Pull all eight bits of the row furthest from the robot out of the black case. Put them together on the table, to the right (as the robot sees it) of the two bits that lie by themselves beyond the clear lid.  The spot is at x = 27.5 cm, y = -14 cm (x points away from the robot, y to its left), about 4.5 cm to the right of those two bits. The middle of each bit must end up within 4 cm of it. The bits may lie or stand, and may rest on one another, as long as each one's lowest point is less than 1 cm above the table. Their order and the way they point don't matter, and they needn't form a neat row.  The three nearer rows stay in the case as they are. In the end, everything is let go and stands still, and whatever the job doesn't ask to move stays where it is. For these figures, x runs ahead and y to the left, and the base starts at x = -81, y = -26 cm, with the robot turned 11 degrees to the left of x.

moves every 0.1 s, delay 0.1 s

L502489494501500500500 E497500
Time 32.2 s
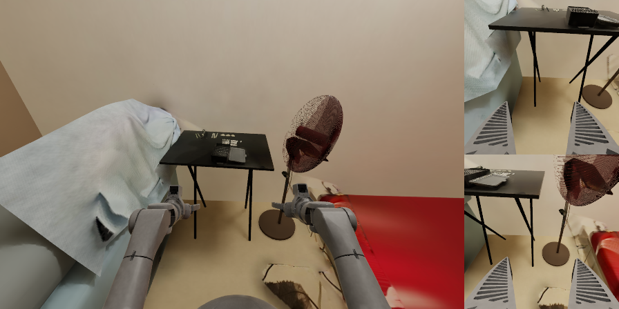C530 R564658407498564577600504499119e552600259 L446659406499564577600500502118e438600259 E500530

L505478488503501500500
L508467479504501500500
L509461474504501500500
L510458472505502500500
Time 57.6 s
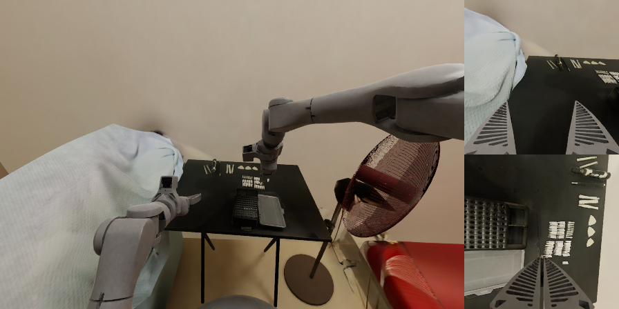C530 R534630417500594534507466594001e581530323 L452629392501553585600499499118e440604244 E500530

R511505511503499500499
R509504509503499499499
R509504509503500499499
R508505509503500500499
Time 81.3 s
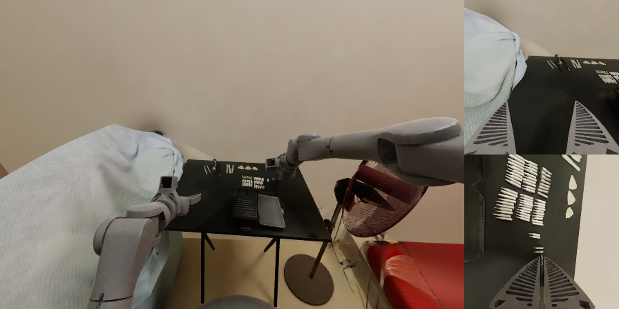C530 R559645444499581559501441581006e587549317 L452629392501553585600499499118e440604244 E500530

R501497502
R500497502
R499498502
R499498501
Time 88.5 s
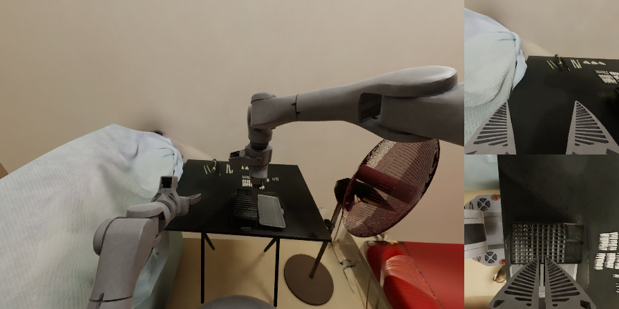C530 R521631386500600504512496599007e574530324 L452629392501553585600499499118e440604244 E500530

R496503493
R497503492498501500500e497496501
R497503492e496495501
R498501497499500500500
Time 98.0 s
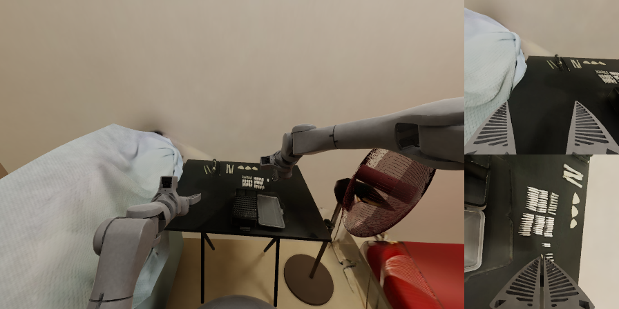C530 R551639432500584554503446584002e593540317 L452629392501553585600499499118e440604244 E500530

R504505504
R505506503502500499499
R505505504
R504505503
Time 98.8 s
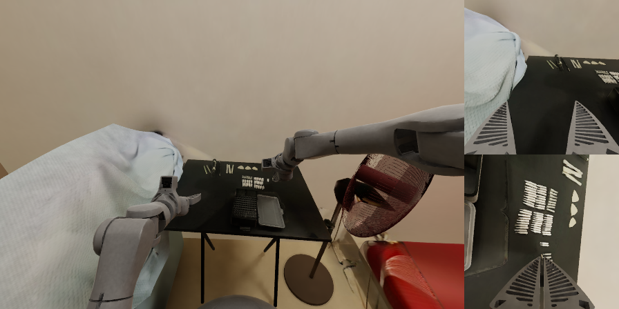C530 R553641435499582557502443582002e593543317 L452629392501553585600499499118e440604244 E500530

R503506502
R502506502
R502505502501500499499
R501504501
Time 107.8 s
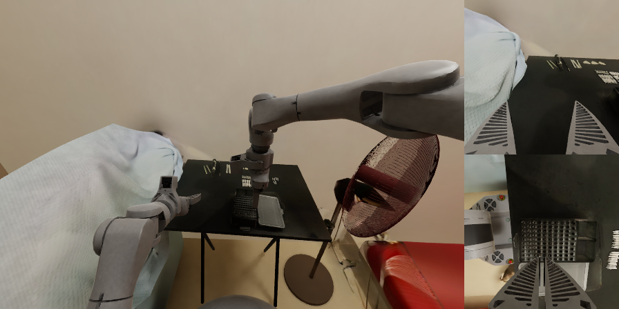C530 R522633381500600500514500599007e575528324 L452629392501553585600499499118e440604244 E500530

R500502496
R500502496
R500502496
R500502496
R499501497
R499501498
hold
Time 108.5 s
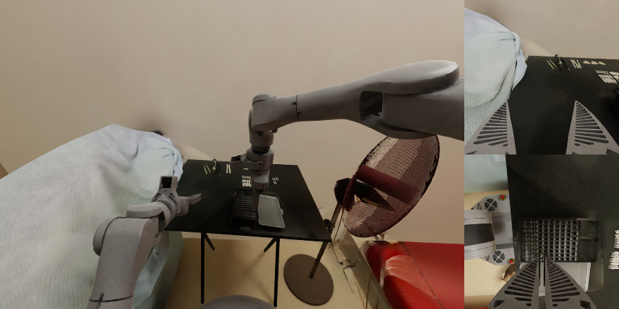C530 R522633381500600499514501599007e575529324 L452629392501553585600499499118e440604244 E500530

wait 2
R499502499
R497503499
R498504500
R499504500
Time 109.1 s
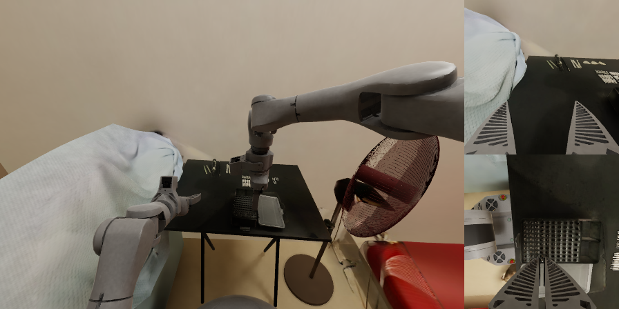C530 R522634380500600499514501599007e575529325 L452629392501553585600499499118e440604244 E500530

R499504501
R499504502
R499503502
R500503502
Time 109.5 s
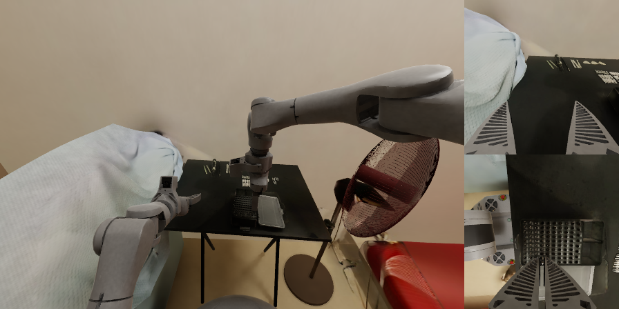C530 R521636380500600498514502599007e574530324 L452629392501553585600499499118e440604244 E500530

R501503502
R501502502
R501502503
R501501503
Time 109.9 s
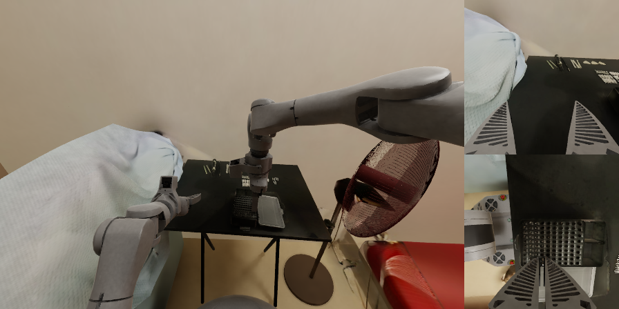C530 R521637380500600498514502599007e574531324 L452629392501553585600499499118e440604244 E500530

R501501502
R500500502
R500500502e499495500
R501500502
R500500500
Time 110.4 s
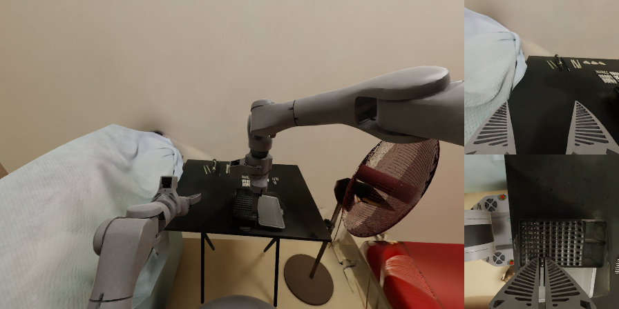C530 R521638380500600498514502599007e574530324 L452629392501553585600499499118e440604244 E500530

hold
R501499500
hold
hold
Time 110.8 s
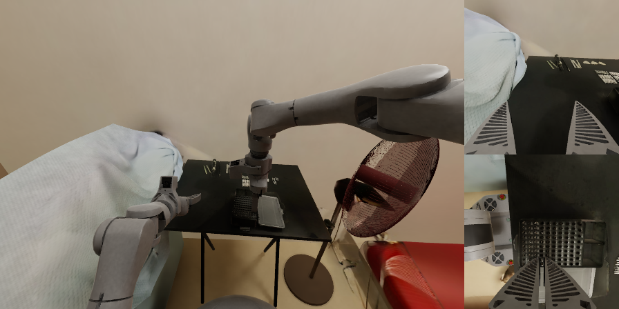C530 R521637380500600499514501599007e574530325 L452629392501553585600499499118e440604244 E500530

R500498500
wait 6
R501500500500500500493
R501500500500500500493
hold
hold
hold
R500495501
R500491500
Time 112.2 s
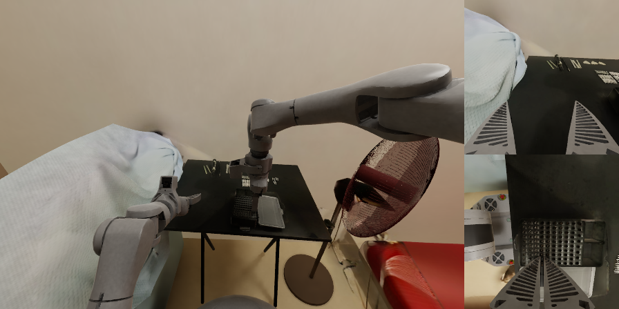C530 R521637380500600499514501599002e574529325 L452629392501553585600499499118e440604244 E500530

R500485501
R500480501
R504477506501500500499
R507476511503500500499
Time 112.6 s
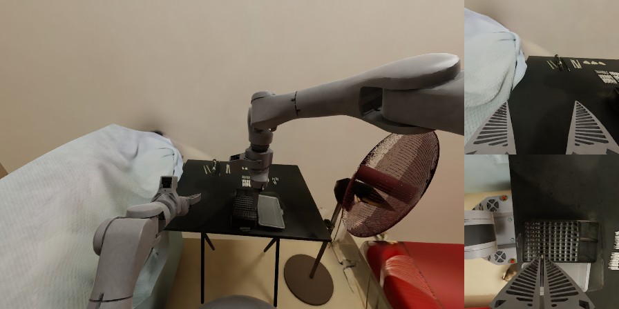C530 R522630380500600499514501599002e575525325 L452629392501553585600499499118e440604244 E500530

R509485514505499500499
R509494515505499500499
R509499516505499499499
R509500517505499499499
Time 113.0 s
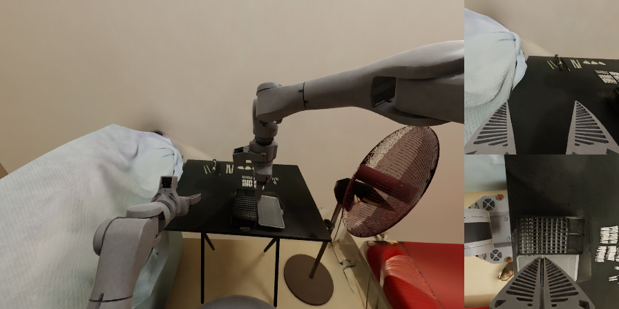C530 R525626384500600503513497599002e578522324 L452629392501553585600499499118e440604244 E500530

R509501516505499500499
R509501516505499500499
R509501515505498500499
R507502513504498500499
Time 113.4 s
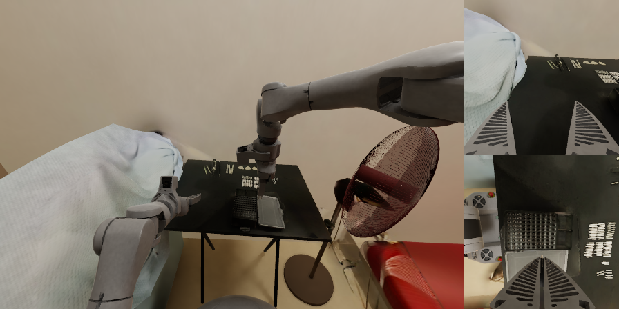C530 R528626390500600510513491599002e580523324 L452629392501553585600499499118e440604244 E500530

R508503513504499500499
R508504514504499499499
R509505513504499499499
R509504514505499500499
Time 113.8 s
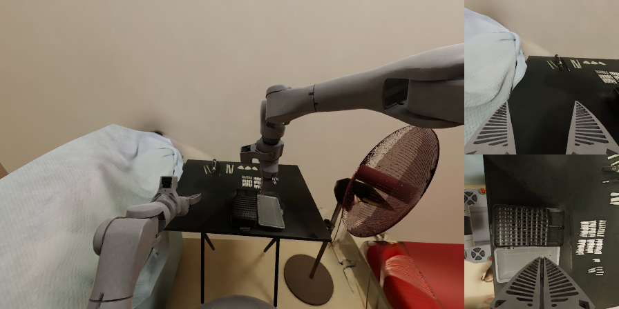C530 R531626395500599515511486598002e583523323 L452629392501553585600499499118e440604244 E500530

R509504514505499500499
R509505513504498500499
R508505513504498500499
R508504512504499499499
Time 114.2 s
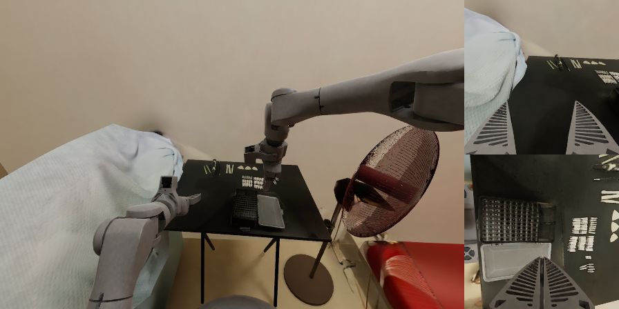C530 R534627400500598520510480597002e585524322 L452629392501553585600499499118e440604244 E500530

R507505512504499499499
R508505513504499500499
R509505513504499500499
R509505513505499500499
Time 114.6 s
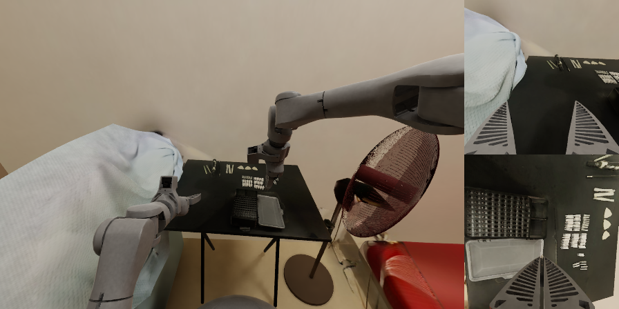C530 R538628404500597525510475596002e587526322 L452629392501553585600499499118e440604244 E500530

R508506513505498499499
R508506513504498499499
R508505513504499500499
R508504513504499500499
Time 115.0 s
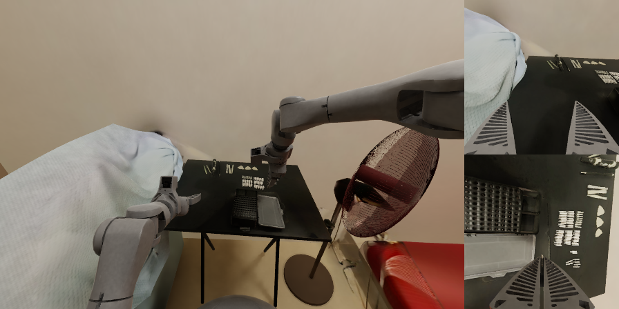C530 R541630409501595531508469595002e589527321 L452629392501553585600499499118e440604244 E500530

R508505512504499500499
R508506512504499500499
R509506513504499499499
R508506513504498499499
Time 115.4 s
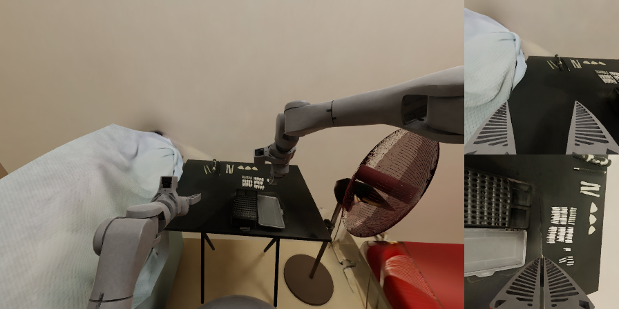C530 R544631414500593536508464593002e592529320 L452629392501553585600499499118e440604244 E500530

R508506513505498500499
R509506513505499500499
R509506512504499500499
R507506511503499499499
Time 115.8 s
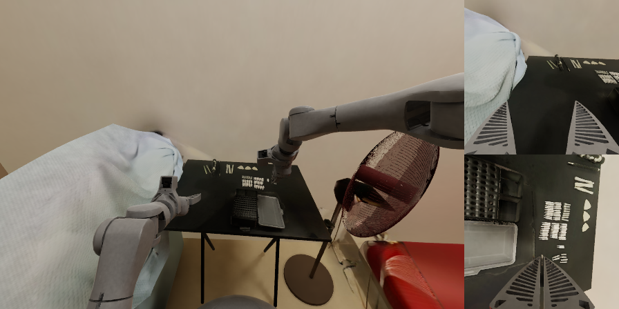C530 R547632419500591542506458591002e593531319 L452629392501553585600499499118e440604244 E500530

R508506512504499499499
R507507512504499500499
R508508512504499500499
R509508512504499499499
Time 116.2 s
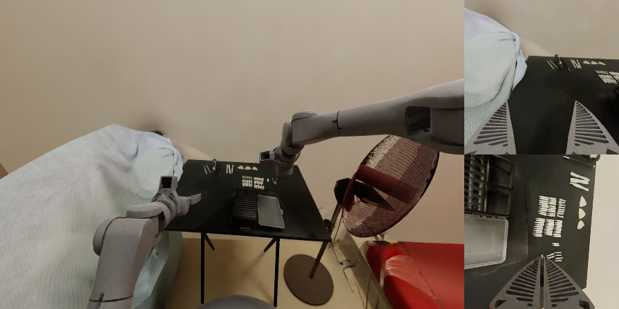C530 R550634424500589546505454589002e594533318 L452629392501553585600499499118e440604244 E500530

R508509512504499499499
R508508512504499500499
R508508511504498500499
R507507510503499500499
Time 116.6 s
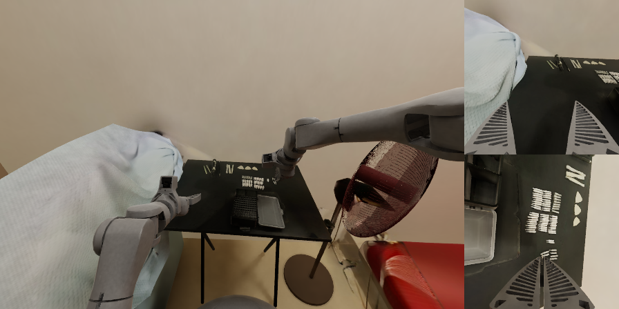C530 R553636429500586551504449586002e595536317 L452629392501553585600499499118e440604244 E500530

R504506506
R503505506502499499499e501510498
R501505507503498499499e501511497
R503508505
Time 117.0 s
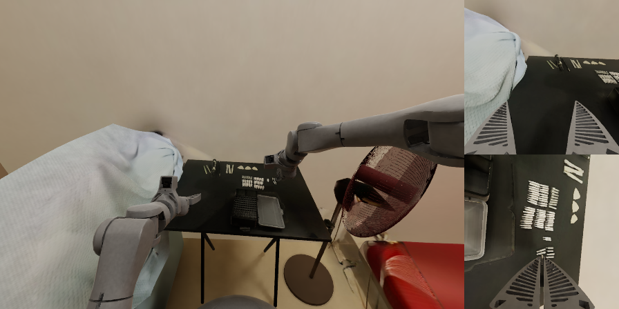C530 R555638431500585553503447585002e596538316 L452629392501553585600499499118e440604244 E500530

R503506506502499500499
R501503508
R500504506502499501499
R500503506
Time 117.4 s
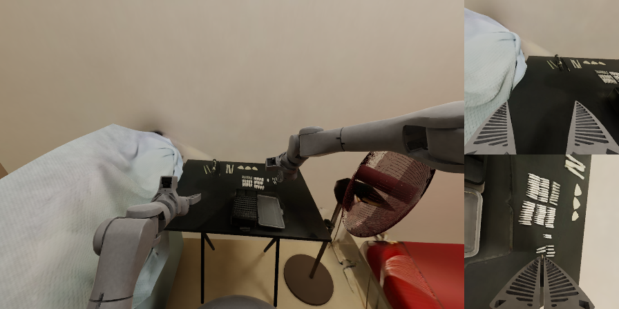C530 R557640433500584555503445584002e596541316 L452629392501553585600499499118e440604244 E500530

R500503505502499500499
R500502506
R499502504
R498502504502499500499
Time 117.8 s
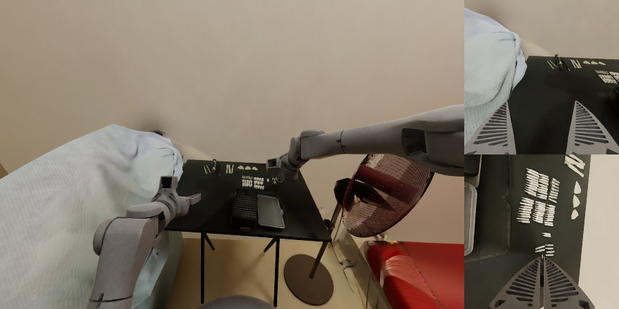C530 R558642434500583556503444583002e596542316 L452629392501553585600499499118e440604244 E500530

R498503504
R499504504
R499503505
R498503504502499500499
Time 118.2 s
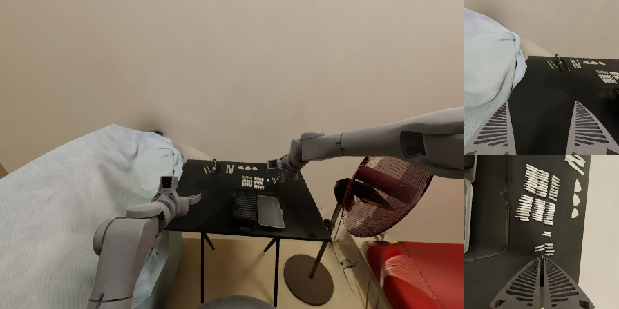C530 R559643435500582557503443582002e596543315 L452629392501553585600499499118e440604244 E500530

R497504504
R498503503
R498501503
R497501503
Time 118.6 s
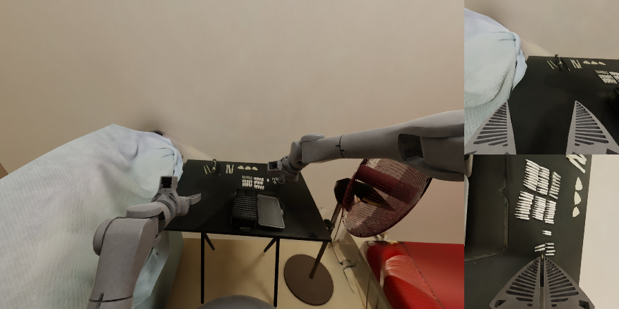C530 R560644436500582558503442582002e595544315 L452629392501553585600499499118e440604244 E500530

R496501503
R496500503
R496499503502499500514
R496499503502499500507
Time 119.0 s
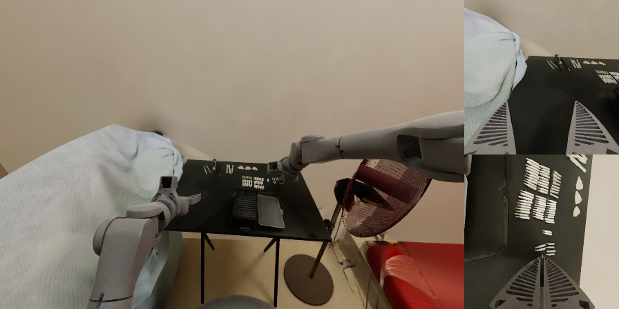C530 R560645436500582558502442581002e595545315 L452629392501553585600499499118e440604244 E500530

R497499501501499500505
R499499502
R499498502
R499498502
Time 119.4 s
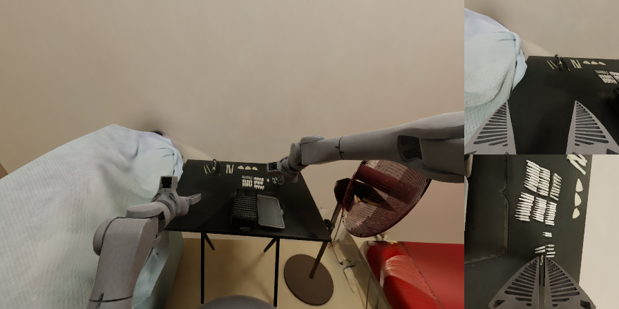C530 R559645436500581558502442581007e595545315 L452629392501553585600499499118e440604244 E500530

R499498502
R499498502
R499498502
R499499502
R500499502
R499499502
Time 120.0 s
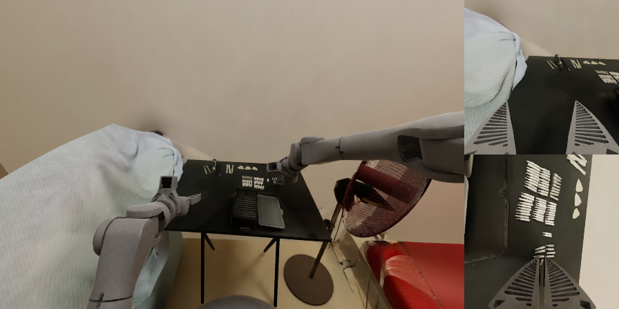C530 R559645436500581558502442581007e595545315 L452629392501553585600499499118e440604244 E500530

R499499502
R499499502
R499499502
R499499501
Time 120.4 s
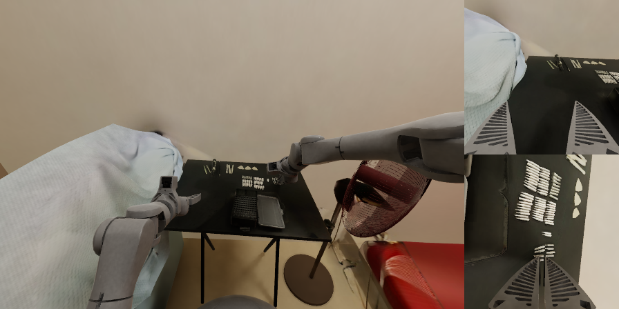C530 R559645436500581559502441581007e596544315 L452629392501553585600499499118e440604244 E500530

R498499501
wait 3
R499491494
R499483487
R502468480500501500534
R504461474500501500534
R505465477500501500519
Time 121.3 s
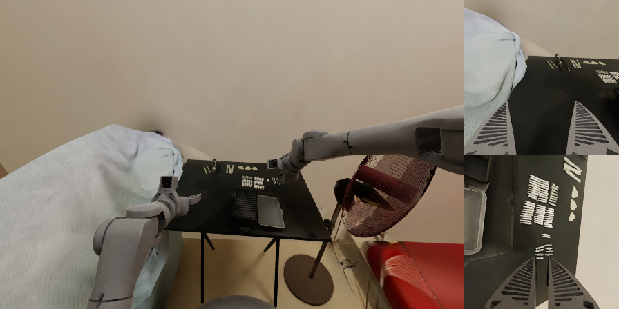C530 R557635429499581559501441581037e601539313 L452629392501553585600499499118e440604244 E500530

R505472481
R504486489
R504496495
R504502497
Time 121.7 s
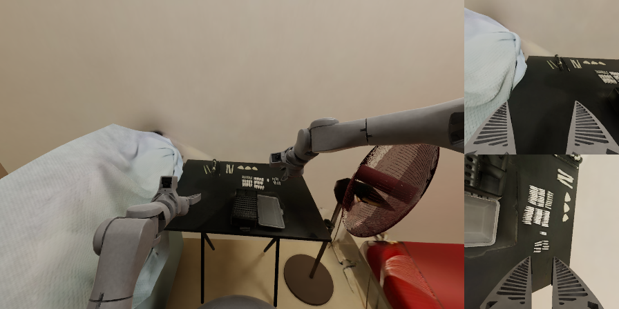C530 R558627425499580560502440580039e607533310 L452629392501553585600499499118e440604244 E500530

R503502497
R502502497
R502502497
R502502498
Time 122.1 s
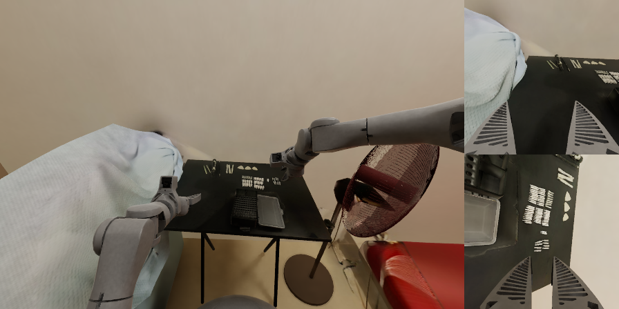C530 R558627424500581559502441581039e607533310 L452629392501553585600499499118e440604244 E500530

R502502498
R502502498
R501502498
R501502498
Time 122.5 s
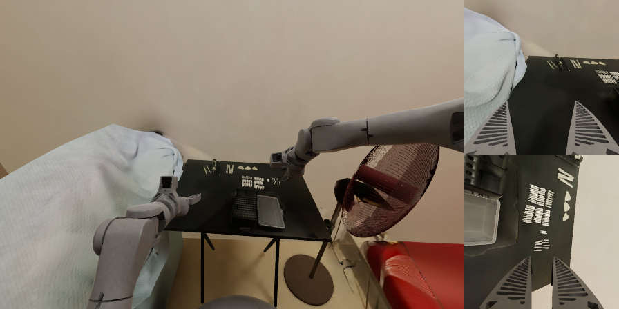C530 R559627424500581559502441581039e607533310 L452629392501553585600499499118e440604244 E500530

hold
hold
hold
hold
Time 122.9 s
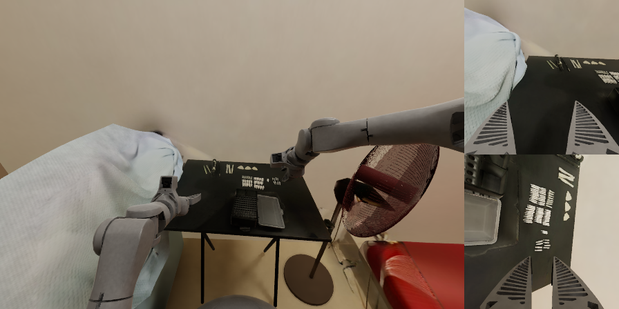C530 R559627424500581559502441581039e607533310 L452629392501553585600499499118e440604244 E500530

done
